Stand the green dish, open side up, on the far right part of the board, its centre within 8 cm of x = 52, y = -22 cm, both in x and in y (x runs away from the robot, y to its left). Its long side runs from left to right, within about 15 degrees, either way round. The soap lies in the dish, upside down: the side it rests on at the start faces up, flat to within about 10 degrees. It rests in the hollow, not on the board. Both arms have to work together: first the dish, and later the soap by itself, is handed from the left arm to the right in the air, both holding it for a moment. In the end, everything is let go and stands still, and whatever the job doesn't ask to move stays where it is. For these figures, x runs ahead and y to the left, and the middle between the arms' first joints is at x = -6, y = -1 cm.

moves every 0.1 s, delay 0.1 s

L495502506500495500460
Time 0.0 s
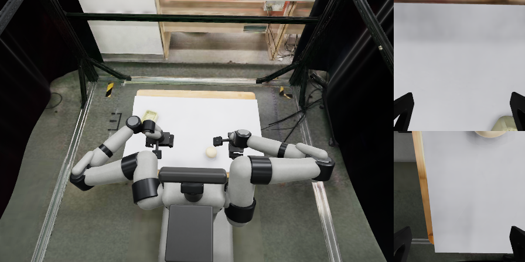C560 R544764373499600498501502600089e598676320 L453765378502600499400502501089e393706319

R497500498 L492504511500491499460
R497501498 L484507521501483499466e498489501
R498500498 L480511526500477498486e498488502
L474510531501474499500
L474508536502473499500
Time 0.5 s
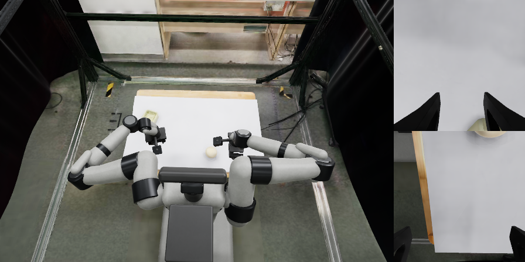C560 R544764373499600498501502600089e598676320 L445769389502600500405502470040e393705320

L475511535502472499500
L476512535501472498500e505509507
L476511535501472498500e506508510
L475508538502472499500
L478507538503473498500
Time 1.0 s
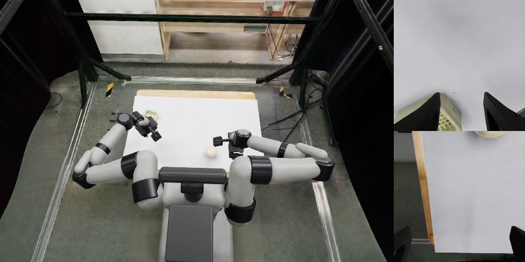C560 R544764373499600498501502600089e598676320 L431775407502600504433504426040e395710323

L478510536502473498500
L480510532502475498500
L484506530502478498500e511505517
L489503522502485498500e507498515
L493500518502491499500
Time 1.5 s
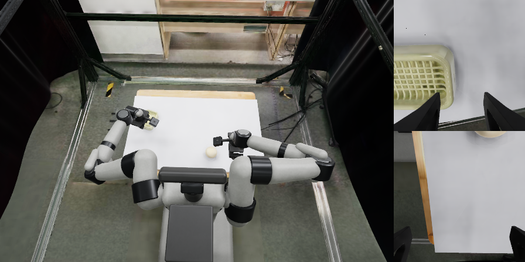C560 R544764373499600498501502600089e598676320 L420781421501600505469506405040e400716328

L498499511501496500500
L502499505
L503500501
L502501501
L502501501
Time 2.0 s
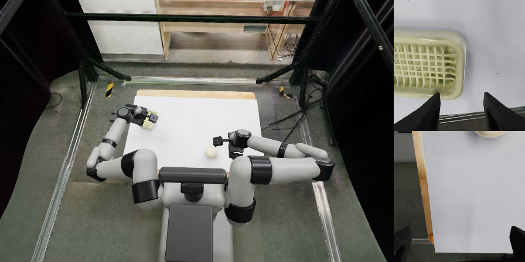C560 R544764373499600498501502600089e598676320 L419780424501600507472507404040e402716331

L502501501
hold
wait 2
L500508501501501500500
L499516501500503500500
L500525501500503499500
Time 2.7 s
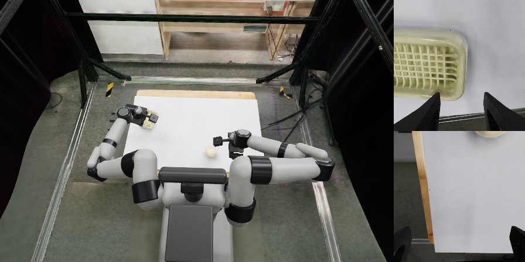C560 R544764373499600498502502600089e598676320 L418783424501600507471507404040e403717331

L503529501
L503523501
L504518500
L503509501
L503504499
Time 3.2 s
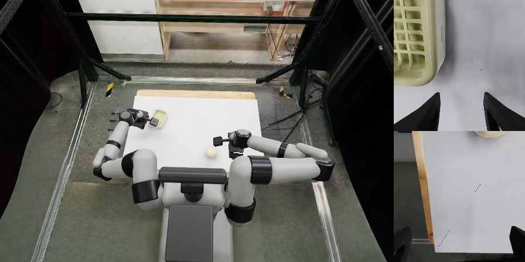C560 R544764373499600498502502600089e598676320 L418793425501600507471507405040e406720333

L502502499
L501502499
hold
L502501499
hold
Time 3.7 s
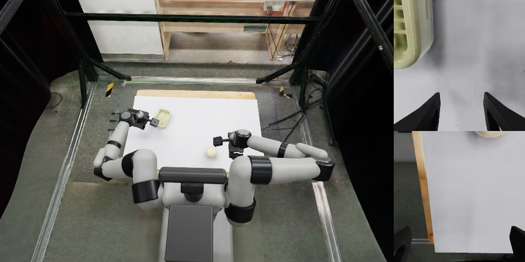C560 R544764373499600498502502600089e598676320 L419793425502600508470508405040e406720333

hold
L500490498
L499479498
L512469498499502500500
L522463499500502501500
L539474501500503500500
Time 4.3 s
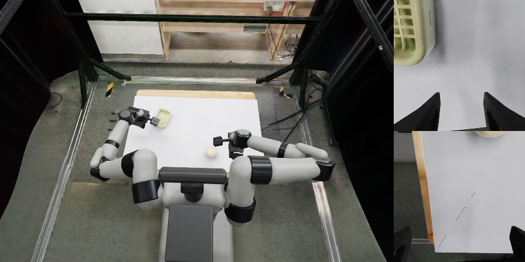C560 R544764373499600498502502600089e598676320 L424783424501600507467507406040e404718332

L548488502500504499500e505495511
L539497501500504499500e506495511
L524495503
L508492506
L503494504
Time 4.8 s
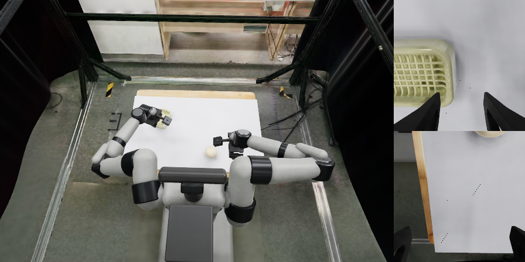C560 R544764373499600498502502600089e598676320 L439781423503600507462508408040e405717334

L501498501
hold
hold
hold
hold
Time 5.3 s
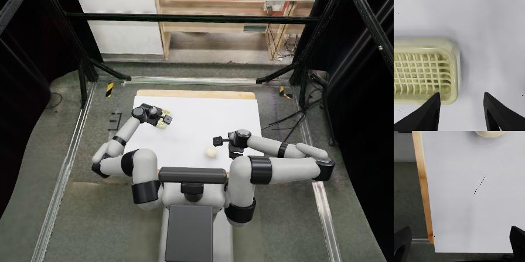C560 R544764373499600498502502600089e598676320 L439780424503600507462508408040e405717335

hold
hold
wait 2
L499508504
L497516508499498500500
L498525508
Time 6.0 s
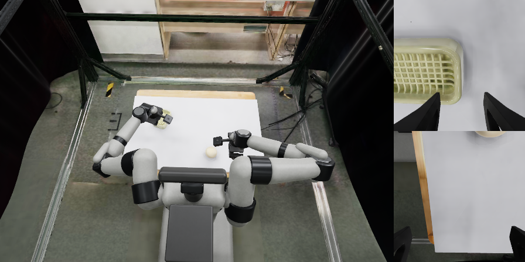C560 R544764373499600498502502600089e598676320 L439782425502600507464507407040e407718336

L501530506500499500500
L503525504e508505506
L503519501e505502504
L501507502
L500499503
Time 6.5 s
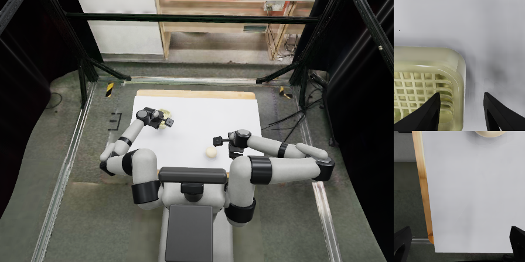C560 R544764373499600498502502600089e598676320 L439793426502600506466506406040e411721338

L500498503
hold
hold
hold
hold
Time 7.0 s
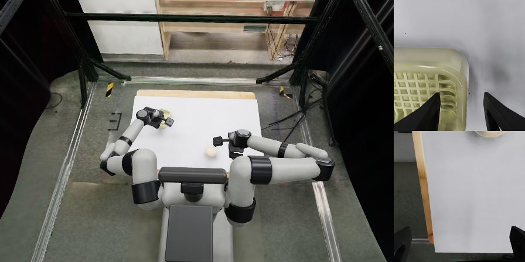C560 R544764373499600498502502600089e598676320 L440793427502600506465506407040e411721339

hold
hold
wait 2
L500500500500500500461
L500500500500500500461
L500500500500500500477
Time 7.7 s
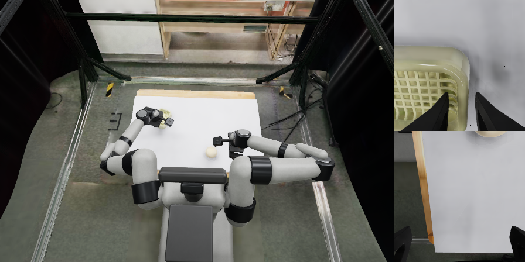C560 R544764373499600498502502600089e598676320 L440793427502600507465507407010e411721339

L500500500500500500492
L500500500500500500492
L500500500500500500492
R497500504501495500460 L502490499500502500492
R495500508502490499460 L505480498500504500492
R490500514504483498466 L516468495500511500492
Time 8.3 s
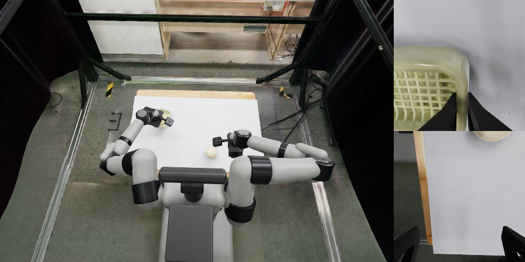C560 R542764373499600499495501600053e598676321 L440790427502600507463507407010e410720339

R487499521506478497487 L527462491500517500492
R484498523506474497500e490491513 L538474487500523500492
R484499524506472497500e489490514 L543489483499527500492
R484495529508471497500 L546497480498529500492e505490511
R483495529508471497500 L548497482499529500492e509490514
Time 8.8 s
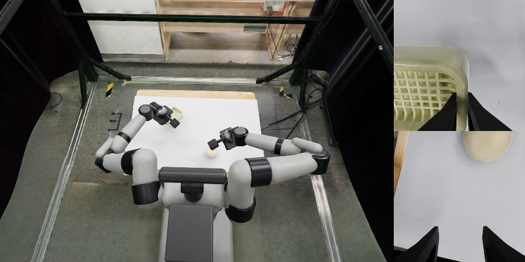C560 R536764384502600510450492586039e594674326 L458780419504600504428506431010e410715341

R484498525507472497500 L548490488501528499492
R484498526507472497500 L547490489501528499492
R483498526507472497500 L542495487500526501492
R482497527508472497500 L539497487499523501492
R481497527508472498500 L527497492500516500492e512490514
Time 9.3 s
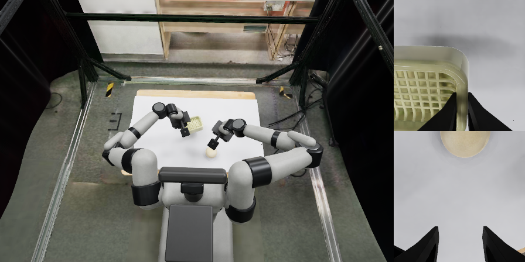C560 R529764396500598521414490550039e591676333 L481777412508600502404508473010e416713347

R481497527508472498500 L518497495500510500492e508487511
R480497527507472498500 L507497499500505500492
R479498525507471498500 L502498500
R481497524507474499500 L501500498
R483497520505477499500 L501501498
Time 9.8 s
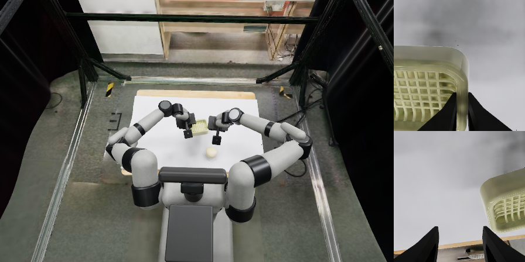C560 R521764409491595530400491501039e585678340 L485776411507600502402507482010e419710351

R487497515504484499500 L501501498e500491502
R489498511503489500500 L501501498e499490503
R493499505502494500500
R497499503 L499499501
R497499501
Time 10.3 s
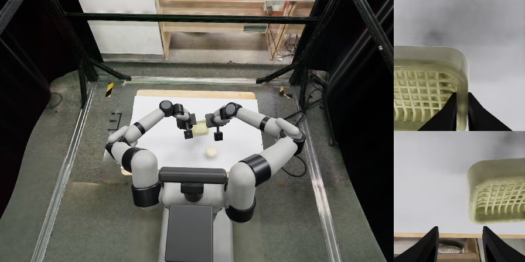C560 R518764413488594532402492484039e582679344 L486776411507600502402508484010e419708351

R498499501
R498499501
R498499501
R497499501
R498499500
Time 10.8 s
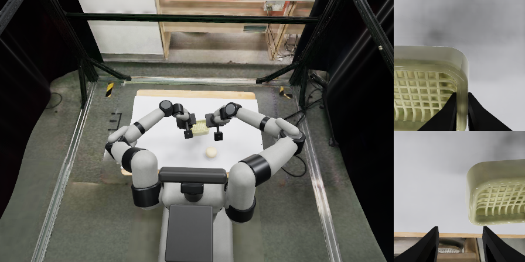C560 R518763413487594532402493483039e581680345 L486776411507600502402508483010e419708351

hold
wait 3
R495507502
R490514504500499500500
R487523506
R488531506
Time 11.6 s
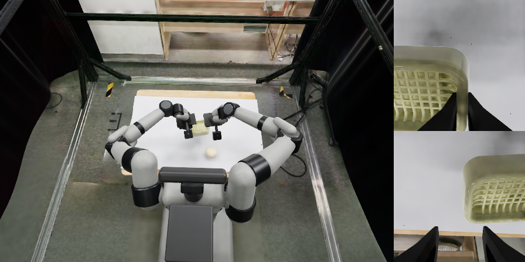C560 R515767416488593534402494481039e579682347 L486776411507600502402508483010e419708351

R492527505
R494519504
R496508503500500500460
R498503501500500500460
R499502500500500500477
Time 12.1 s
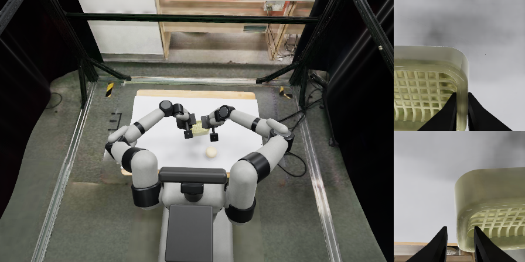C560 R513774417487594533402493481009e576687350 L486776411508600502402508483010e419708351

R501502500500501500492
R501502500500501500492
R501502500500501500492
hold
hold
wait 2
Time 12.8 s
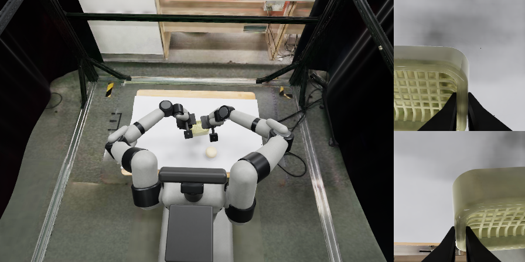C560 R512775418487593533402493481009e576688350 L486776411507600501402507483009e419708351

L500500500500500500532
L500500500500500500532
L500500501500500501525
L500500500500500500506
hold
hold
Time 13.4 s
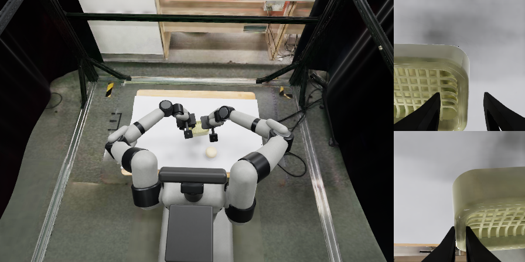C560 R512775417487594533402493482009e576688350 L486776411507600502402507483040e419707351

hold
L499490500
L499478500
R505506502 L507474492500493502500
R510513504500501500492 L519474484501486502500
R527513510499505500492 L534496470499480502540e500495499
R539509513499507501492 L543515463498475503540e511506503
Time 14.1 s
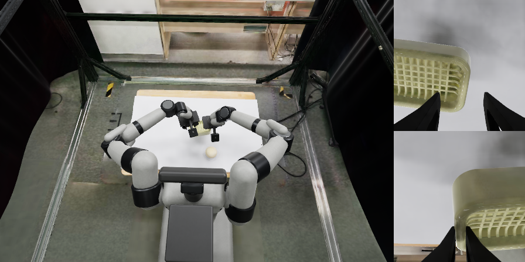C560 R516778419488594533402493484009e577689349 L493767404505600502407506463055e419706351

R554504521500509501492 L546520462498474503535
R563506522500510500492 L550518464499474502516
R564506522500510499492 L548517464499477501506
R561508518499510500492 L545516466498480500500e539513514
R557508518499510501492 L533509478499485500500e532500514
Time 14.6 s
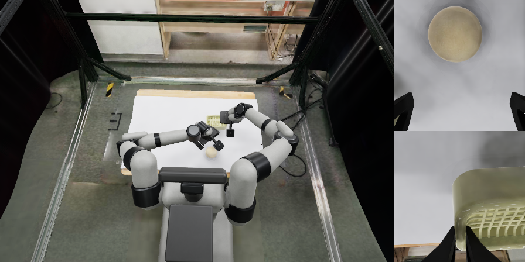C560 R545780430493593536400493500009e580689347 L514778384500600499434499425089e430713354

R557508518499509501492 L523504490501491500500
R540518512499506500492 L511499500502495499500
R520527507499503500492 L504501499
R499527500 Le503487506
R491522498499499503492 Le503484507
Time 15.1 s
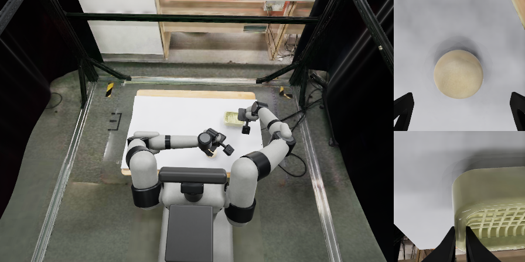C560 R565788435498594535401494511009e578693349 L520780381501600499441499420089e437713357

R496510500 L499497503
R499503501 L500498502
hold
R499499501
hold
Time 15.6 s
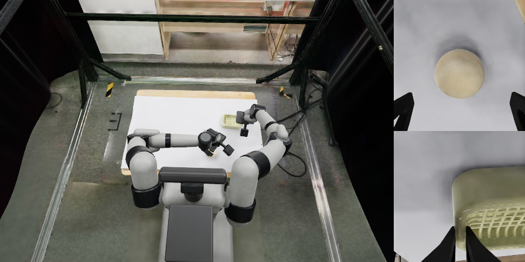C560 R565791434497594534401493510009e577696350 L520779382500600500440500420089e438710358

hold
hold
hold
hold
R500500500500500500532 L498507502
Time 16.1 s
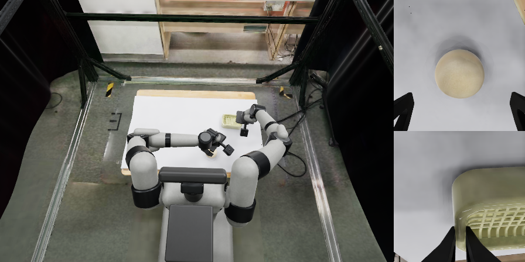C560 R564791435496594535401492510009e577696350 L520779381500600500440500420089e438710358

R500500500500500500532 L496514504
R500501500500500500524 L495523504
R500501500500500500505 L497528501
R501492497 L499528499e504511497
R501483494 L501526498e505511497
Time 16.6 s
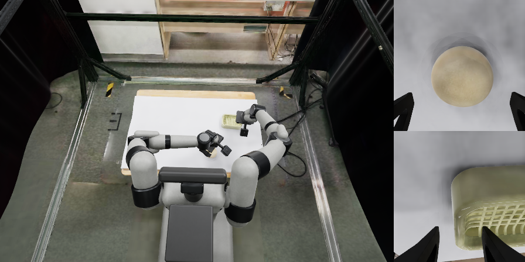C560 R564791434495594535401491510038e578695349 L517789385499600501442501419089e438713357

R504473490 L504519497
R508464492 L504515496
R508470494 L503508497
R508480494 L503504497
R504491495 L502502498
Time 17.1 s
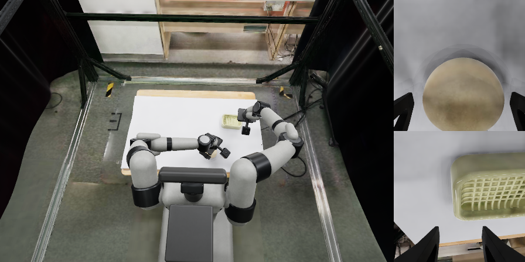C560 R564778430495593535401491510038e583687344 L517795384500600500442500419089e439716356

R503498497 L502501498
R502500499 L502501498
R502500499 L502501498
R502500499 L502501498
R502500499
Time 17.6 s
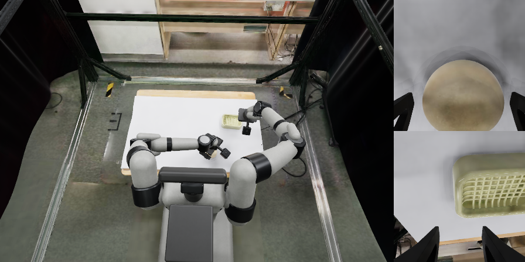C560 R565778430495594535401491510038e584686344 L518795384500600500441500419089e439716356

hold
hold
hold
hold
L500500500500500501460
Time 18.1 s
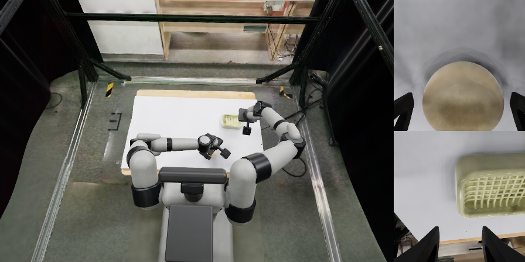C560 R565778430496594535401492510038e584686343 L518795384500600500441500419089e439716356

L500500500500500501460
L499500500500500500460
L498500502500500500460
L499500501500500500460
L499500500500500500460
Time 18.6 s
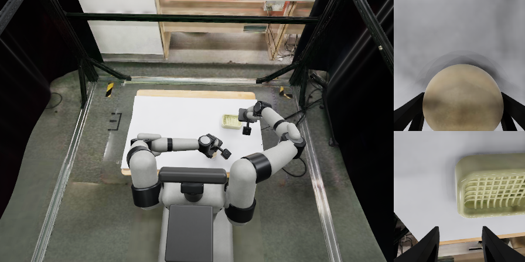C560 R565778430496594535401492510038e584686343 L518795383500600500440500420066e439716356

L499489501499499498490
L498479502498497495490
R495499496499501505540 L496470506495494487490
R490497492498501509540 L495464509492492482490
R484495485498502517536 L492476511491490478490
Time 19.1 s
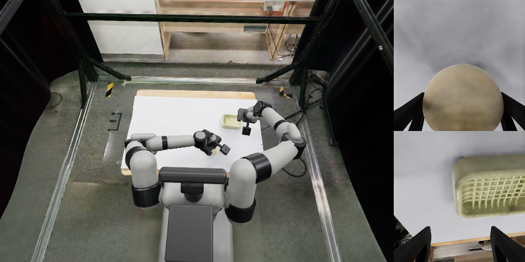C560 R564777429492594534401488512073e585686342 L518783387516598494447504415066e431717352

R478494480497502523517 L492490504489490476490
R477494477496503526507 L492496501488489476490
R476495475495503528500 L494494503488490476490
R474494474495503529500 L496492505489490475490
R474494475496503528500 L496491504489490475490
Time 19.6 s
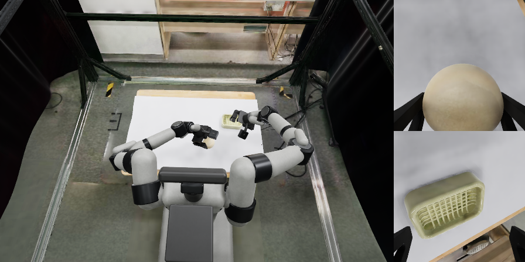C560 R550772418453582532418446517089e590687336 L515777391558580483465505406066e419724341

R473493474496503529500 L496491503489490475490
R473493475495503529500 L496491505489489475490
R474493475495503529500 L496491507489489475490e502526475
R474492475496503529500 L494492507488490475490e506526476
R474492474495503529500e508530485 L496491505488490474490
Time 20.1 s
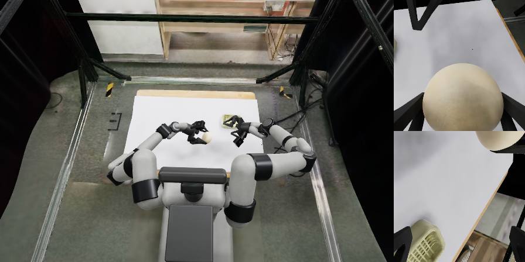C560 R536768406419550531455414524089e594695330 L512771396589543485485497401066e417735329

R474492474495503529500e510541478 L499488505489490473490
R477497473495503526500 L498488506491491476490
R480503471494502523500 L499488506492492479490
R486502480495501517500 L499491505494494485490
R491501487497501512500 L499493503496496489490
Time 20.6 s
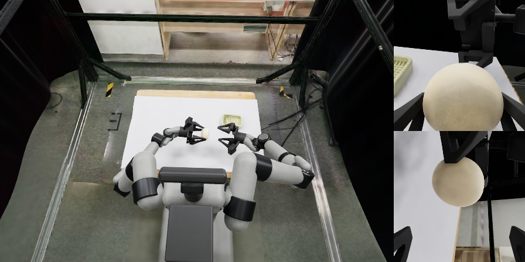C560 R524765396407516532494405530089e596710322 L511767398600507495496484401066e421744321

R495500494499501507500e499516490 L500494502498498494490
R496497499500501504500 L500495501
R498499499 L500496501
L500497502
L500498502
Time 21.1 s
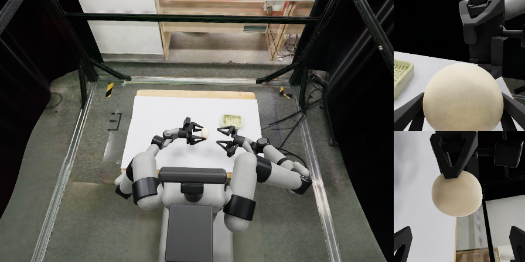C560 R523764395406511533499405531089e596715319 L510767399600502497497482402066e422745320

L500498501
L500497501
hold
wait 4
R492501501
R484502501
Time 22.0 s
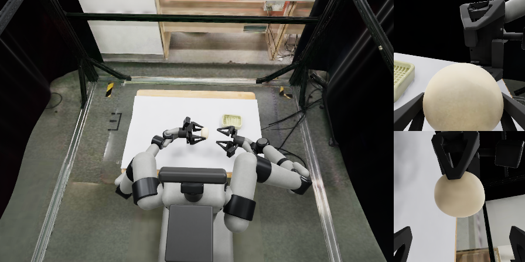C560 R523764395406511533500405531089e595717319 L510766399600502497497482402066e422745320

R474503503
R468504503e488527495
R468503506e486531494
R471504505
R478506504
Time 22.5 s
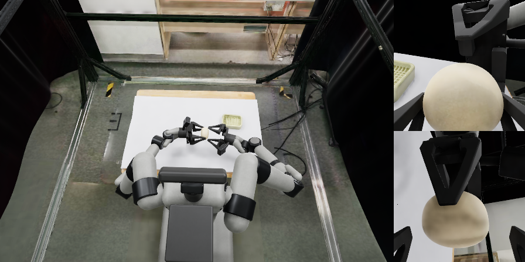C560 R507764398406509532501405530089e591726318 L510766399600502497497482402066e422745320

R485504504
R493503503500500499460e494511497
R499505502500500498460e496508496
R501503501500501499460
R500502500500501499460 L500503499
